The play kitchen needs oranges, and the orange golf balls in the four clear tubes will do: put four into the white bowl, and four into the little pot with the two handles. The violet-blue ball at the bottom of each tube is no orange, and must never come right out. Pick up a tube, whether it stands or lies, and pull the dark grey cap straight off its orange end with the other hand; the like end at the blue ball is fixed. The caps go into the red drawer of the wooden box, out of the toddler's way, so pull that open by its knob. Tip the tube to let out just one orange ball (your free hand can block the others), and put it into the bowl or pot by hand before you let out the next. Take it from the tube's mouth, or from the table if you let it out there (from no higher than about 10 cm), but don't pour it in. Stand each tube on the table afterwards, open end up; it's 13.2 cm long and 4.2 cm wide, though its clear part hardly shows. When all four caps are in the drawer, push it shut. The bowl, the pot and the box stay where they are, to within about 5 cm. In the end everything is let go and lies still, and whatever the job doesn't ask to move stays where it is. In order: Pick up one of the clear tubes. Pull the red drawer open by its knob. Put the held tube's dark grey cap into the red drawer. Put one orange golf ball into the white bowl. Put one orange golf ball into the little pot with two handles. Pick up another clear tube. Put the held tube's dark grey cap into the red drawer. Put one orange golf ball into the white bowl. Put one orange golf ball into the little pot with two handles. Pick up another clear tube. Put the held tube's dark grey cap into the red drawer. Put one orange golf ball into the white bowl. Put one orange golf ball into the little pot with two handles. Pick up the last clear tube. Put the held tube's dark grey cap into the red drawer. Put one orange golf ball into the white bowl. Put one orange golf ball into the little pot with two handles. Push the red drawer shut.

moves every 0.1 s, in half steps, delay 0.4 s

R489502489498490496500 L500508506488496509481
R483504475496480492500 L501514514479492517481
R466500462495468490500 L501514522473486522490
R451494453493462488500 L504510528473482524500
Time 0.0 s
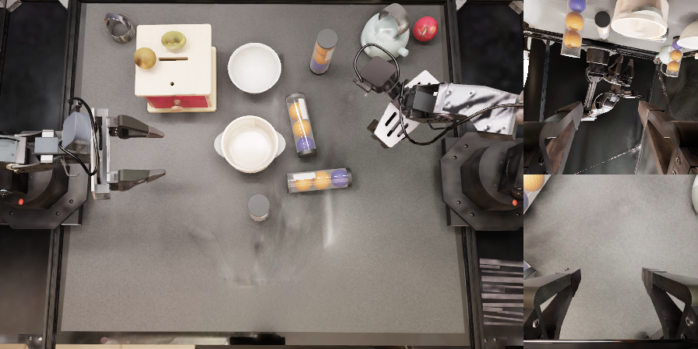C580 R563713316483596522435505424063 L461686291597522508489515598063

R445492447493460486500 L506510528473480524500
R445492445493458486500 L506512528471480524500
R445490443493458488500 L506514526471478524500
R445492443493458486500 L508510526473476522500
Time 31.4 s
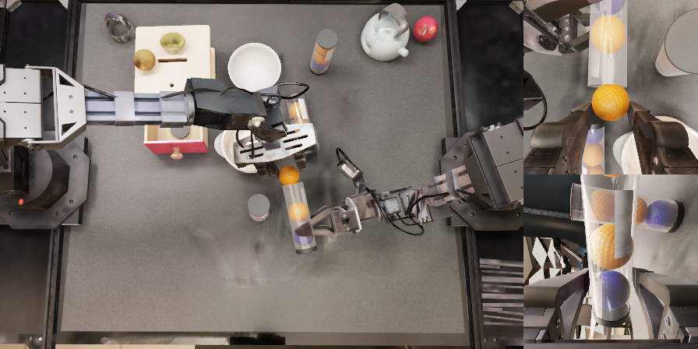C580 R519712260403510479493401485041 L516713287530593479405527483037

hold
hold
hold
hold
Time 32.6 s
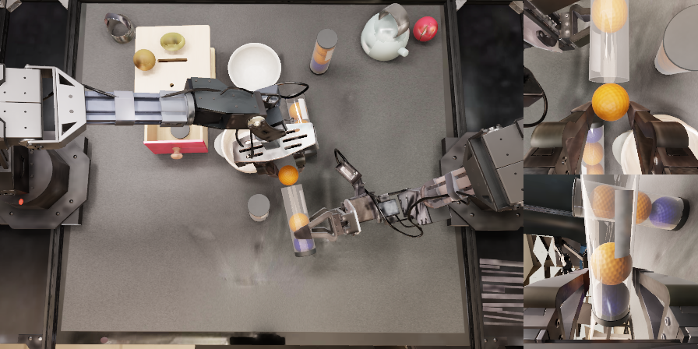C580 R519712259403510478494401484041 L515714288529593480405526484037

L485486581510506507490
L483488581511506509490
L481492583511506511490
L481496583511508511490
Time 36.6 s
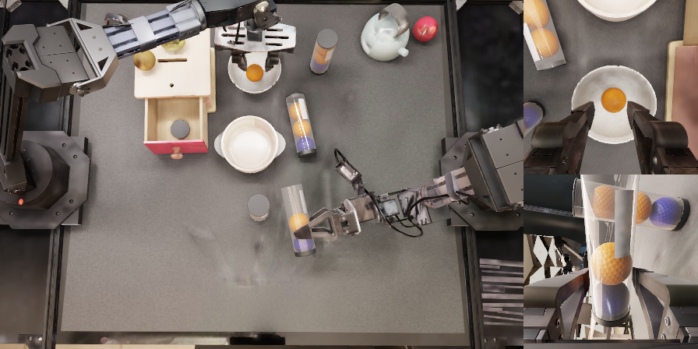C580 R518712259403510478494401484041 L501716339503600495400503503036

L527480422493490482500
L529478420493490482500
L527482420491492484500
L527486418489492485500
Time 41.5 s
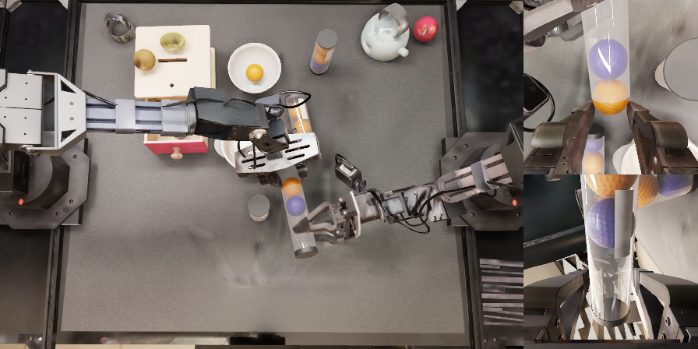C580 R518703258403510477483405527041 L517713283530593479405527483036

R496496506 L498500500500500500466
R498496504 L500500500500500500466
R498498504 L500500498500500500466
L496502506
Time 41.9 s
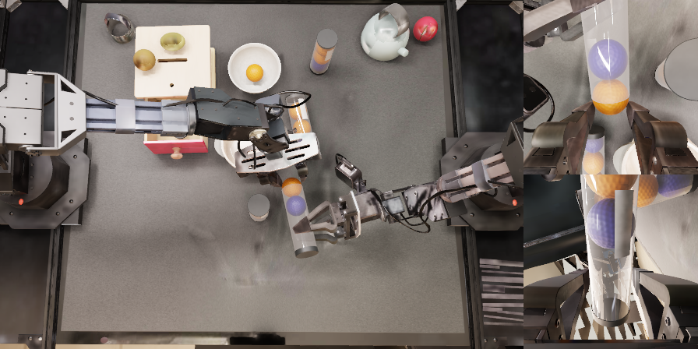C580 R518703258403510477483405527041 L517713283530593479405527483036

L497502516
R500510498516498505490 L495504520
R504522492533496510490 L493506520
R504532492539496512490 L493508518
R503534490537496508490 L491512513
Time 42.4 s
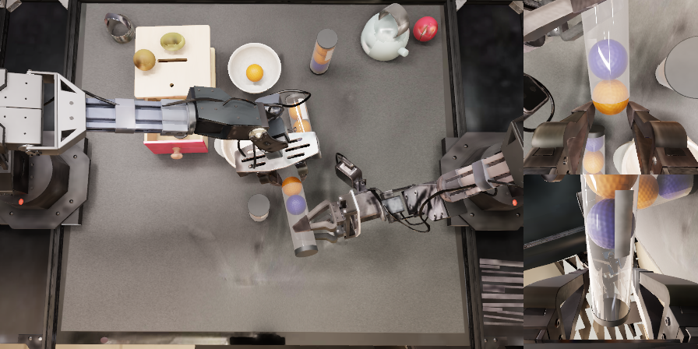C580 R518703259403510478484405527041 L517713283530593480405527483036

R503530488530494506490 L493510510
R503522486518494503490 L492512504
R501518486514496503490 L490512503
R501518488516496503490 L490512505
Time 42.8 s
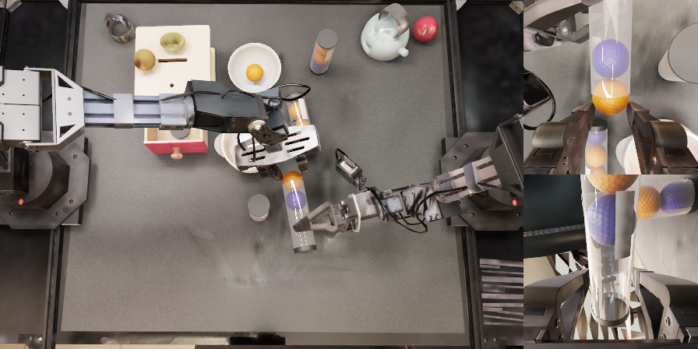C580 R518706260403509479489401508041 L517712286531593480406528482036

R501518488516494503490 L490514505
R499518488516494503490 L492510502
R501516488516496503490 L492508504
R500516492516496505490 L494506502
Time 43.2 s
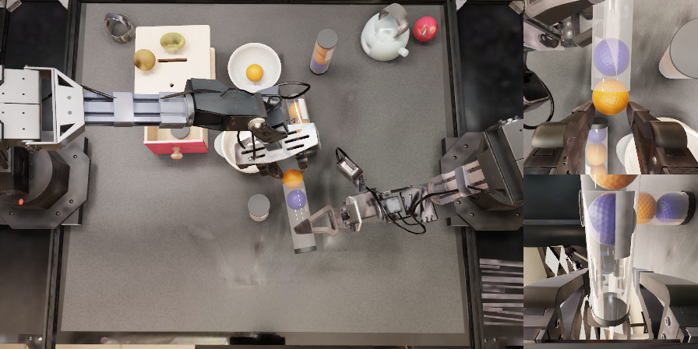C580 R519709260403509479491400497041 L517712287532593480406528482036

R497510490510496503490 L496506502
R497506488504498502490 L498506500
R498504492
R498504492
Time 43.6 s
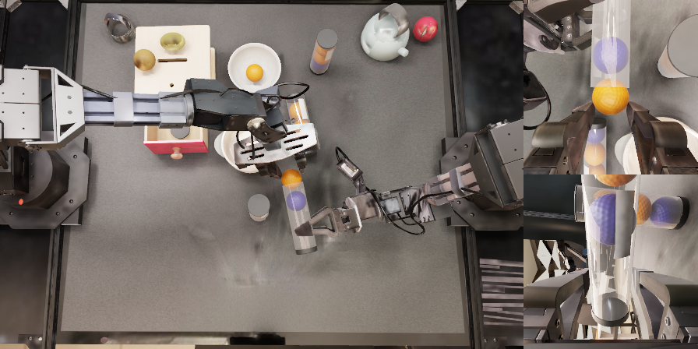C580 R519711259403510478493401488041 L516713287531593479406528482036

R499504490 L500502498
R497504490 L500502498
R499504490 L500502498
R500502492
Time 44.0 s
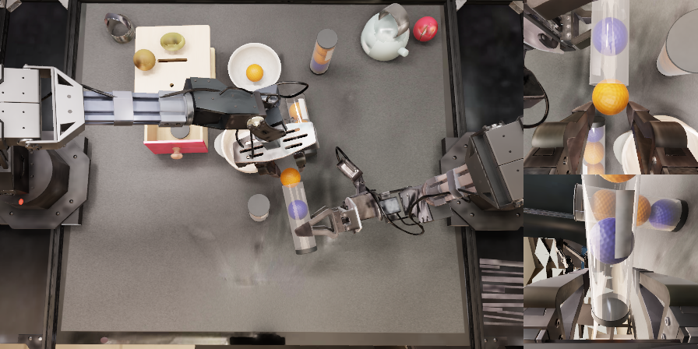C580 R519711260403510479493401487041 L516713287531593480405527482036

R502502492
R500500496
hold
hold
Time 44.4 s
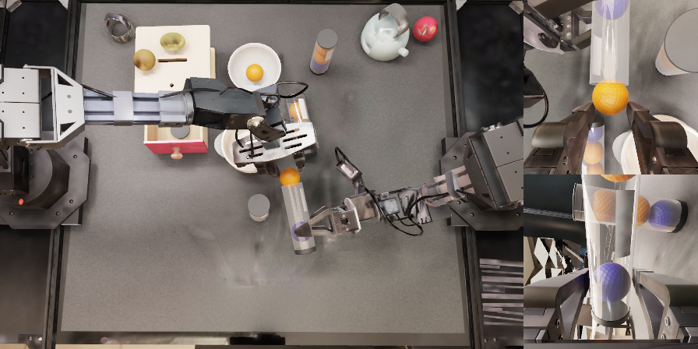C580 R519712259403510479493401485041 L516713287530593480405527483036

hold
hold
hold
hold
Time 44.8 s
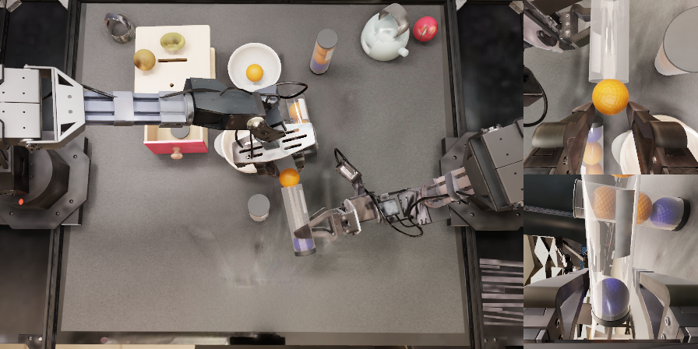C580 R518712259403509478494401485041 L516713287530593480405527483036

L495498514500492506490
L486496527501484512490
R499486490510496503490 L473490544503474520490
R499474478520492507490 L465482552507468522490
R494458462531488510490 L457476561509464521490
R489448453537484512490 L454470563509464521490
R481444447539484514490 L449468561511464521490
R473446449541486516490 L443474559511464521490
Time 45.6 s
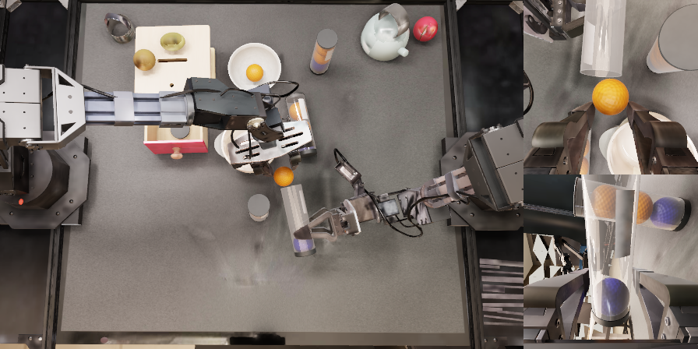C580 R518710258403510477495402480041 L510715290520597483405515472036

R461452450541488518490 L453498549511468517490
R453456453539488518490 L460520540511474515490
R445462455539490518490 L477540525507484510490
R440466459539492518490 L495550514504490504490
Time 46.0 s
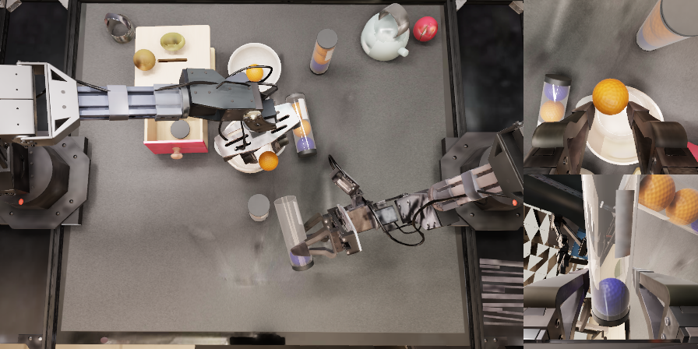C580 R515703250405509471505410456041 L502713298508599492412503453036

R436478462539494518490 L500558506502494504490
R434494462541494516490 L502552506
R432502466541494516490 L500544506
R430504468541496516490 L498536504
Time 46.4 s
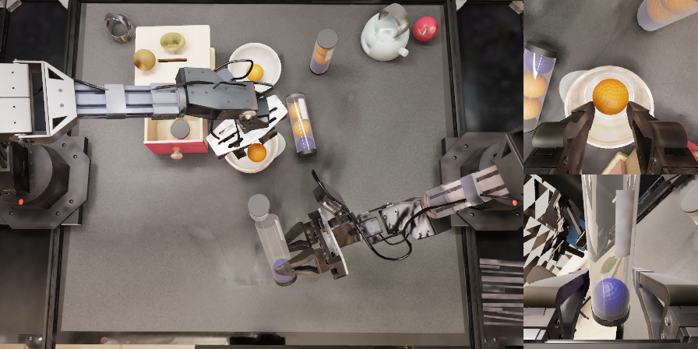C580 R505696243406507468517426435041 L498719301502600496416500445036

R430514474539498516490 L498520506
R430516476539498516490 L496508508
R431524480539498518490 L496500506500496500514
R433526482539498518490 L496500506500496500511
